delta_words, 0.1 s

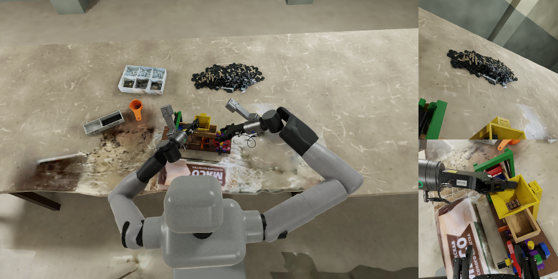R 42 949 544, -75 65 13, 40 29 87, 63. L -74 973 633, 38 44 81, 84 -53 -11, 5. Camera 1145, -1 88 48, 100 1 0

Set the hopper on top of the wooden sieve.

R right 0 open 1 L left 1 up 1 tipaway 0 open 13
